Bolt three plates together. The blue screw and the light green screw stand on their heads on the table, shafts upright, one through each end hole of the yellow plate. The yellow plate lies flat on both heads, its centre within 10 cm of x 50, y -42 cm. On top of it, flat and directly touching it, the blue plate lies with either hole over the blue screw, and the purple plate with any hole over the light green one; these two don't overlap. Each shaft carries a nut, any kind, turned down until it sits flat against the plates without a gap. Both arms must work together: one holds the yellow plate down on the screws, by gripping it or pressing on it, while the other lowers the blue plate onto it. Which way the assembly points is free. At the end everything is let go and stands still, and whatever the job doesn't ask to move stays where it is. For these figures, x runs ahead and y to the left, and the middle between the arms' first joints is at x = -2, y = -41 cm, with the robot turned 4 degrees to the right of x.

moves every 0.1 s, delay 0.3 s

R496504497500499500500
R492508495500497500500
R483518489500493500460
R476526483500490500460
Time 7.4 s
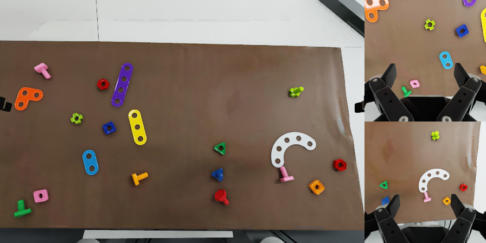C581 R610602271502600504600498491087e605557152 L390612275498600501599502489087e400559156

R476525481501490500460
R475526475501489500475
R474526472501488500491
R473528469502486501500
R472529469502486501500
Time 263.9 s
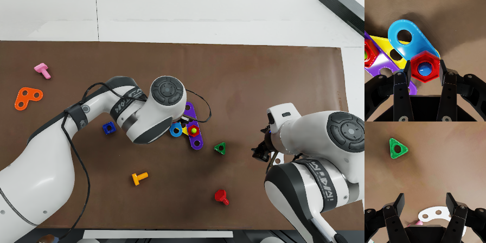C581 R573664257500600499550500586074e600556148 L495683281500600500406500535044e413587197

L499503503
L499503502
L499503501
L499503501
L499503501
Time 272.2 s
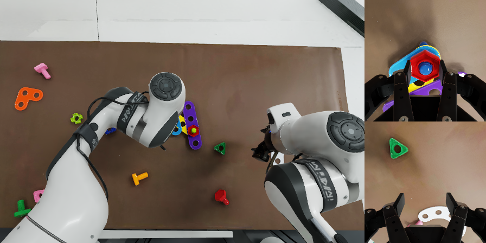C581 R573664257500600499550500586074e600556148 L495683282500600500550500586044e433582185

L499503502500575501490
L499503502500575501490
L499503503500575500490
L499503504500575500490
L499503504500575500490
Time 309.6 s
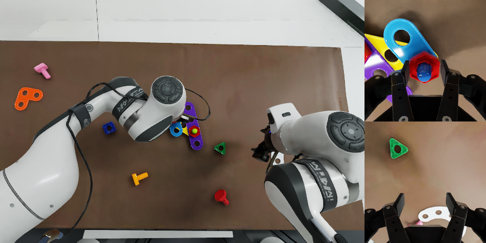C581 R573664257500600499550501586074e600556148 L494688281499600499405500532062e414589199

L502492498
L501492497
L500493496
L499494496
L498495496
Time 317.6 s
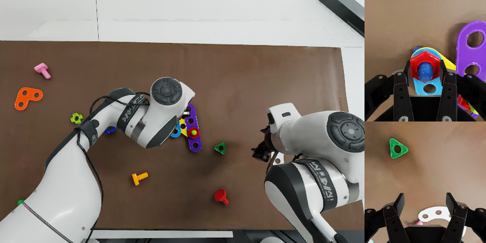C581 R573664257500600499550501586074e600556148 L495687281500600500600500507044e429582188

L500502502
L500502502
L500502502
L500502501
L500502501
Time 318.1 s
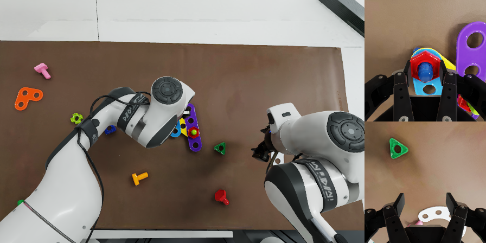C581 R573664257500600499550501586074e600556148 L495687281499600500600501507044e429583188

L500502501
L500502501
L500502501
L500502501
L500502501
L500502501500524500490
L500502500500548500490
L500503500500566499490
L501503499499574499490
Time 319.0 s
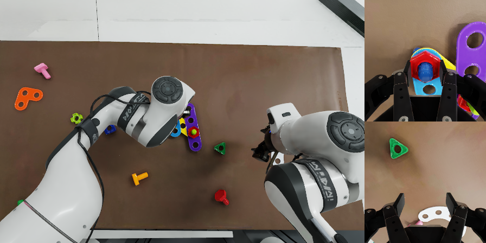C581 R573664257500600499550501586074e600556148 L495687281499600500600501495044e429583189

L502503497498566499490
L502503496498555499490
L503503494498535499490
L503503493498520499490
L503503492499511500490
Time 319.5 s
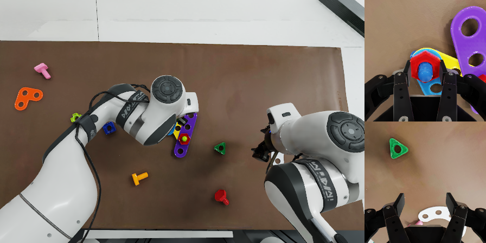C581 R573664257500600499550501586074e600556148 L494687283499600502570501428044e427584190

L503503492499507500490
L503503492499505500490
L503503491498504500490
L503503491498503500490
L503503492
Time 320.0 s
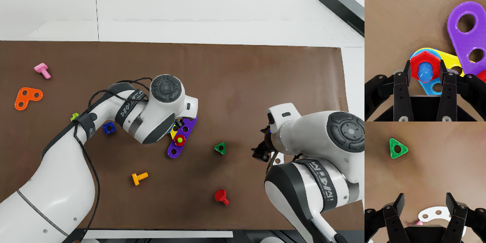C581 R573664257500600499550501586074e600556148 L494687283500600502558502418044e425584191

L503503492
L503503492
L503503492
L503503492
L503502492
L503502492
L503501492
L503501492498501500530
L503501492498501500530
L503501492498501500530
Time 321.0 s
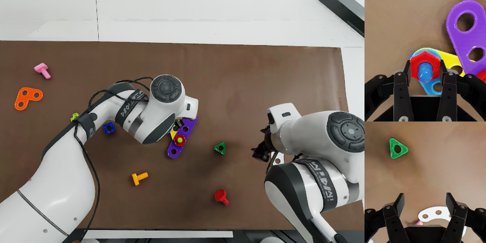C581 R573664257500600499550501586074e600556148 L494687283500600502557502418044e426585191

L503500493499501499524
L502494497500500499511
L500489499
L499488500
L499489500
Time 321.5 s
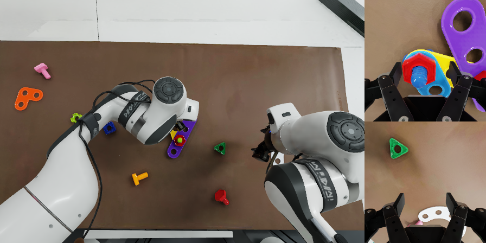C581 R573664257500600499550501586074e600556148 L495691281499600499556500417074e426585192

L498491499
L499494498
L499498497
L498501496
L498497495
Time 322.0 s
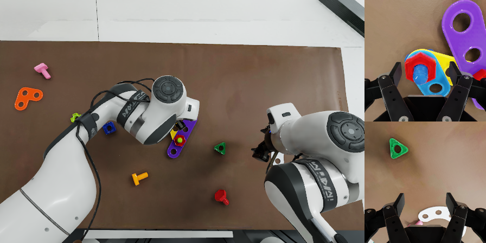C581 R573664257500600499550501586074e600556148 L495687282500600501556501417074e425584191

L498490496
L494472495
L491457495
L479455492
L469460489
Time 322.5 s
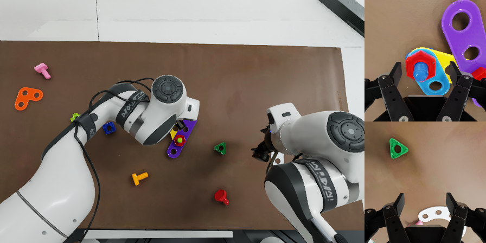C581 R573664257500600499550501586074e600556148 L494684282500600500556500417074e424582189

L463470487
L457483483
L455490481
L455494480
L456495482
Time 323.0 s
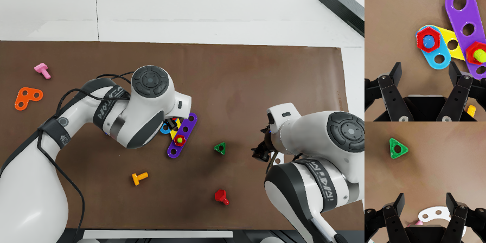C581 R573664257500600499550501586074e600556148 L484671280500600500556501417074e420575183

L456495483
L456494483
L456493484
L456492484
L456492485
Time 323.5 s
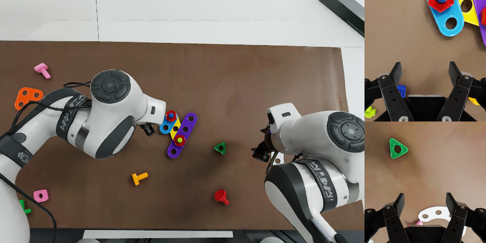C581 R573664257500600499550501586074e600556148 L464669273499600498556499417074e413567173

L457492486503500499500
L460492488503500499500
L466493490503500498500
L475494493503500498500
L481495495503500498500
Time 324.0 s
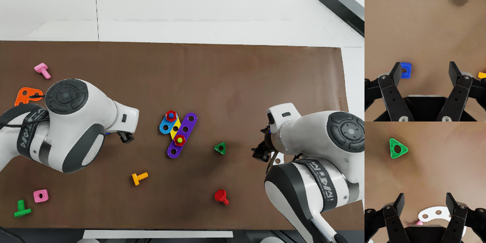C581 R573664257500600499550501586074e600556148 L447667268499600498556499417074e409562163

L485495497
L488495498
L489495499
L491495500
L493495501
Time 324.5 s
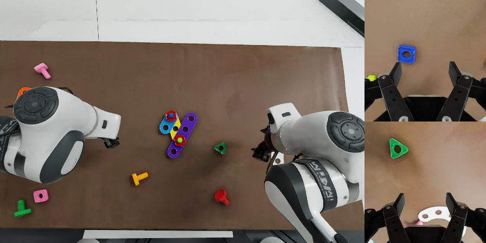C581 R573664257500600499550501586074e600556148 L439666265499600498556499417074e407560158

L493495501
L493495501
L494495502
L497496503
L499496503
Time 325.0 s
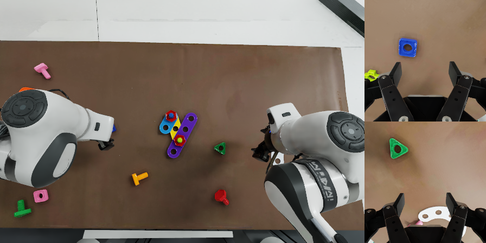C581 R573664257500600499550501586074e600556148 L435665263499600498556499417074e407559155

L501496504
L502496504
L502496504
L502496504
L501497503
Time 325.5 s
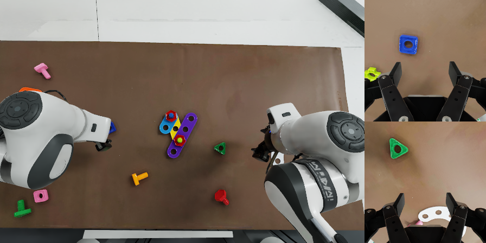C581 R573664257500600499550501586074e600556148 L434665263499600498556499417074e407559154

L501497502
L501499501
hold
hold
L502501500
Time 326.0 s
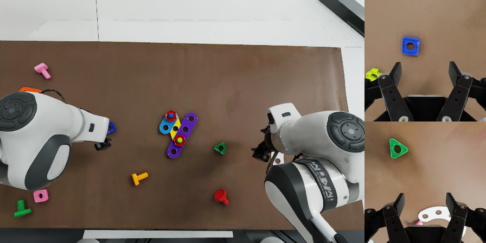C581 R573664257500600499550501586074e600556148 L434664264500600501556500417074e407559154

hold
hold
hold
hold
hold
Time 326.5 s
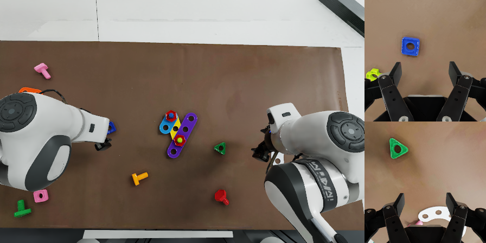C581 R573664257500600499550501586074e600556148 L435664264500600501556500417074e407559154

hold
hold
hold
hold
hold
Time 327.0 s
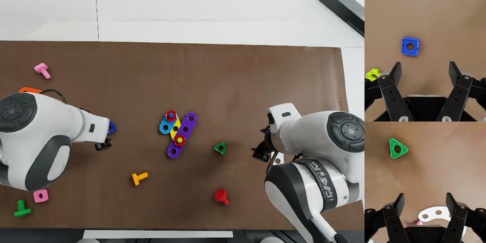C581 R573664257500600499550501586074e600556148 L435664264500600501556500417074e407559154

hold
hold
hold
hold
hold
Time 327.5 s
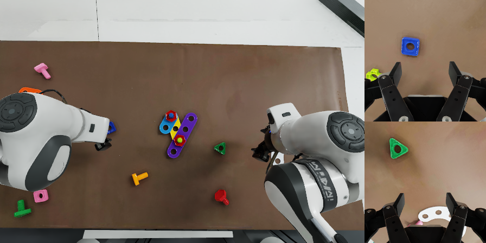C581 R573664257500600499550501586074e600556148 L435664264500600501556500417074e407559154

done
